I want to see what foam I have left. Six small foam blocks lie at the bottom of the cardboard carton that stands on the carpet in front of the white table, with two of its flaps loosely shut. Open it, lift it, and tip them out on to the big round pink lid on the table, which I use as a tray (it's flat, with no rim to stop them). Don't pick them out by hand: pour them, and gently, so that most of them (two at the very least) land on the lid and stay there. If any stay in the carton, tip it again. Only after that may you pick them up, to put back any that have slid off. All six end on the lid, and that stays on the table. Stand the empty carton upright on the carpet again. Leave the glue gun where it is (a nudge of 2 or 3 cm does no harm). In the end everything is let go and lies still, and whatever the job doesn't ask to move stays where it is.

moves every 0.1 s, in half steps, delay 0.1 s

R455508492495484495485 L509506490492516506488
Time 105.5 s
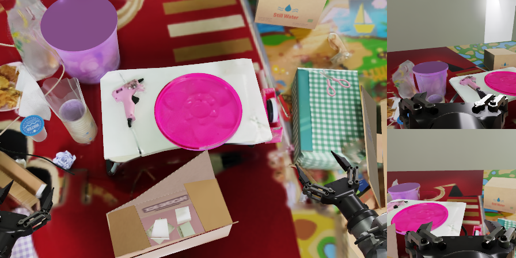C563 R572715341465527590593502536097e575698187 L406713324517526595598502482097e419688166

R409514483491468489485 L517512482486530513488
R386514479489458487474e587478516 L514512479483534516478
R386514479490458485481e590478527 L517516478482536514485
R386518477490458485473 L517514478484536514478
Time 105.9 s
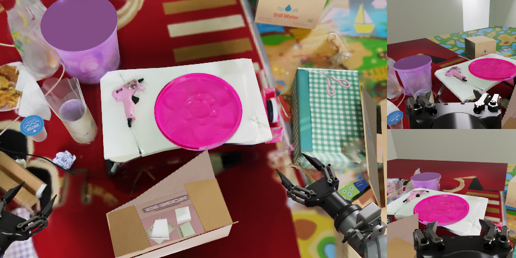C563 R552719338447537576582498558070e585697191 L411715320536539585590508458075e406682168

R382516476489458487482 L514516479484534514485
R386518477489458487474 L515518477484534514478
R386516477490458485482 L515516477483536516485
R387518475490458485474 L517516478483536516479
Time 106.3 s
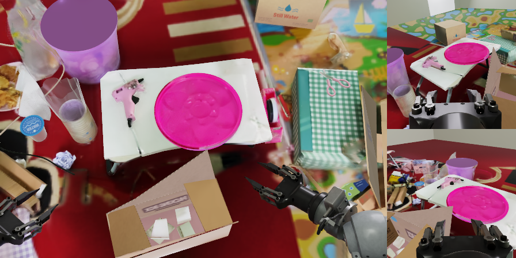C563 R530722333432548556562497578041e597696204 L415718315552552568575510435051e390673175

R387518475489458487482 L516516480484536514485
R391526474489460487475 L516516480482534514478
R393532474490460485483 L514516479483534516485
R397542474490460485481 L517516478483536516479
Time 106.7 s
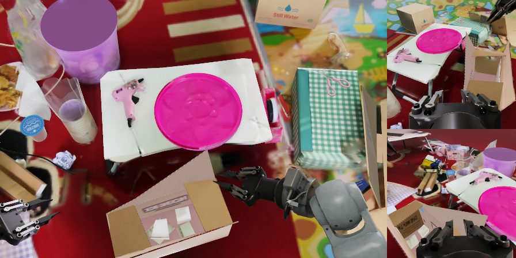C563 R507726329425558531537498593011e602698225 L419721310560565546555508417026e377663186

R403548475492462483489 L517516478484536514485
R409564475492466483500 L514512481484532512485
R409570475494466484500 L513512483487526511492
R422568476494470486500 L508508488492520508490
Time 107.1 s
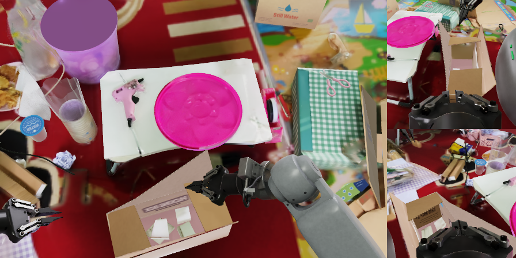C563 R489737326428568510513498599000e599699245 L423723306562575524534502406006e368654198

R433558479495476488500 L507506491495514505494
R454546485498484491500 L501504496496506501500
R466532488498488493500 Le493482509
R483516493499494498500 Le495484503
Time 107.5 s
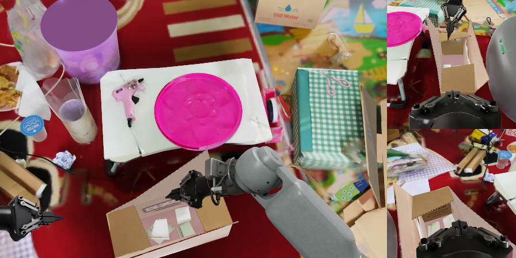C563 R480746323432573500500500600000e592700255 L424724305562576518528500404000e365649203

R490504497
R499502498
hold
hold
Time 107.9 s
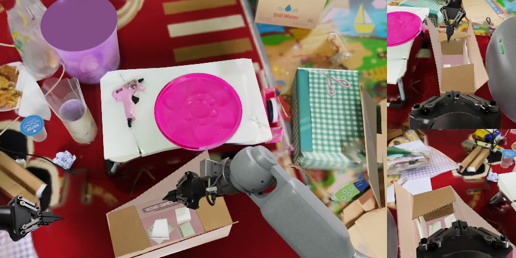C563 R479746323432573500499500600000e590701256 L423724305562576518528500404000e364648204

R485520494
R470540490
R462552481
R461552483
R455566483
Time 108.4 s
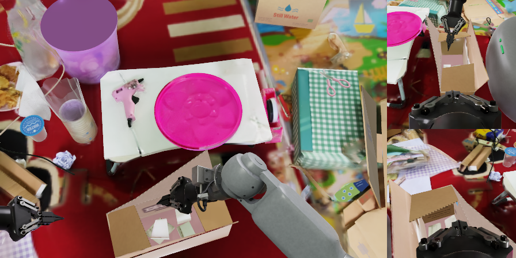C563 R473755321432573500499499600000e586703255 L423724305562576518528500404000e364648204

R445580481
R440566475e441524488
R440546475e444520491 Le496488501
R447512483 Le496486501
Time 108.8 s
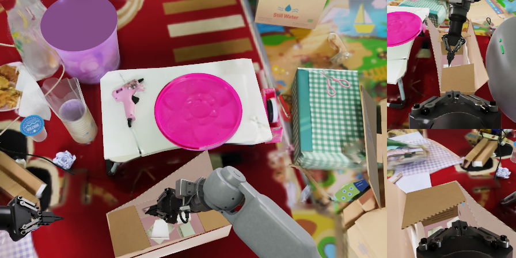C563 R462768318432573500499499600000e578707253 L424724305562576518528500404000e364648204

R457494484
R471468492
R479448494
R478436496
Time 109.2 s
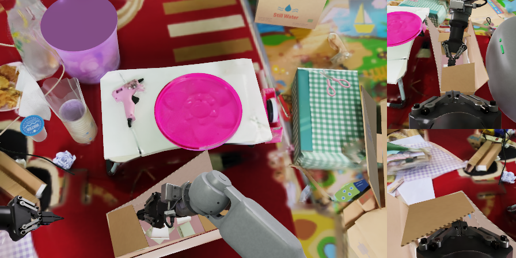C563 R456763316432573499500500600000e573708254 L423724305562576518528500404000e364647204

R475434493
R460440489
R450446486
R441462480
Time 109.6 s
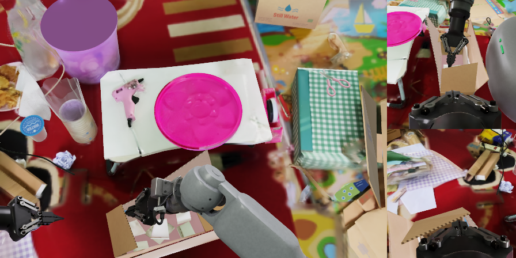C563 R450752314432574500500500600000e568708255 L423724305562576518528500404000e364646204

R441472482
R445480483
R457486490
R498484501
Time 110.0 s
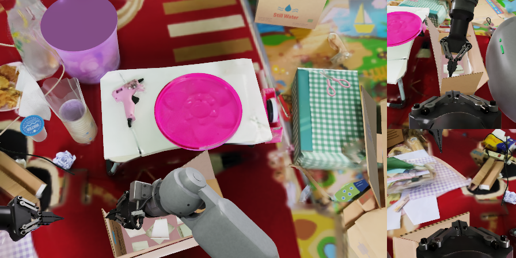C563 R440749311432573500499499600000e559710251 L423724305562576518528500404000e364646204

R525476507
R569454521 L519502505
R602442522 L541504509
R621436529502506501500 L577506515
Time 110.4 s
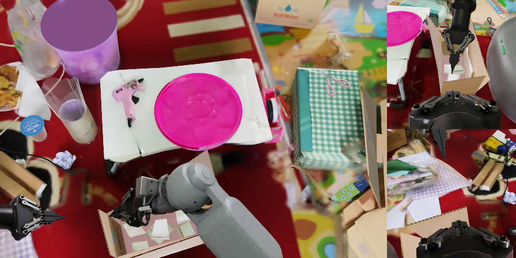C563 R451741312432573498498501600000e561711248 L427725306562577518529500404000e364649206

R622440530502510501500 L598508521502502499500
R625452527504522507514 L613508521504504495500
R630458526507532512508 L612510523504502495500
R638470520506538514512e580488391 L608518524
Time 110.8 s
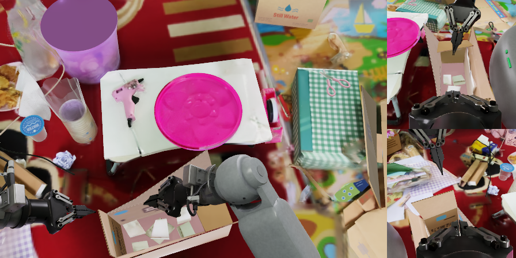C563 R475731316428569508511500599008e572710237 L446728311563576519529500404000e368661212

R638468526508540515506e566482383 L604524521
R644474521507542512512 L599532519
R641470523506542514509 L595536518
R640472520506542514512 L586544518
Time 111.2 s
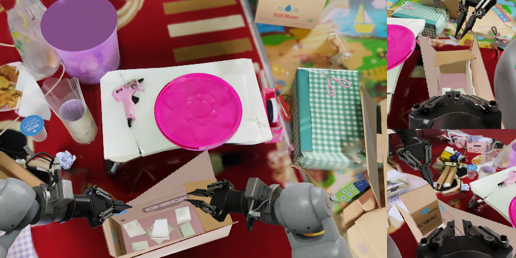C563 R501725319426560531538499592019e580707213 L466734315563575519528501404000e377676220

R640474520506542514509 L583550517
R639480514509540513516e494464401 L573546514
R640486510509538511513e500460411 L563538511
R644498498507532506520 L542526512
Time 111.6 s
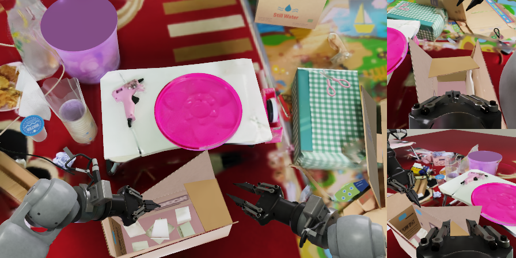C563 R528721322432550554562499579036e577701193 L481744318563575519528501404000e385686226

R644498498507532506514 L529518508
R644502496507532506521 L513510506
R643504494509532507514e509460446 L506504502
R643504494509532507521e522456450 Le492492506
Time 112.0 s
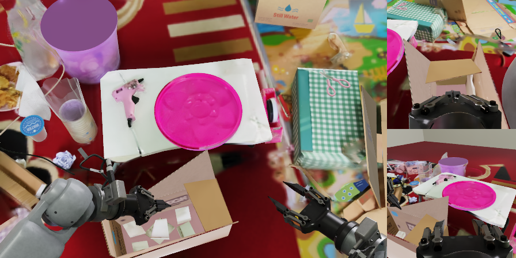C563 R555719321443541571577499563059e575696182 L484746319564575519528501404000e388688228

R644510490506530502514 Le492492506
R641504493507530504521
R641504491507530506514e509482482
R627506492505526505517e522476481
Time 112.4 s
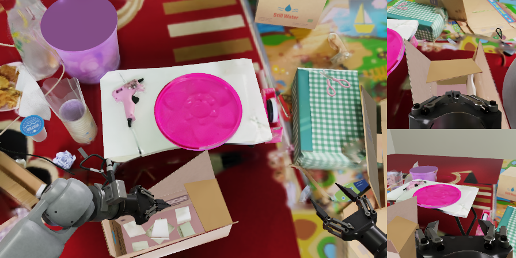C563 R583719320457534584589499546082e576691176 L484746319563575519528501404000e387688229

R610506491504522501511
R576502496504516501511
R555502497503512503506e519486493
R527500499501506502500e521484491
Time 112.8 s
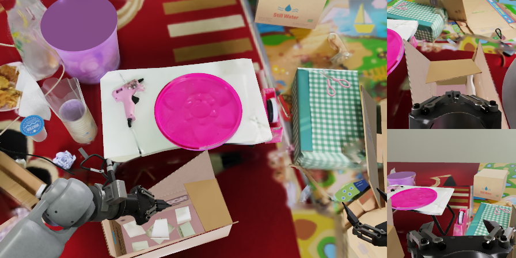C563 R600720319467531589594500534095e578688174 L485746319563575519528501404000e387688229

R507506498
hold
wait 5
L517540505501502498500
L536582512499502496500
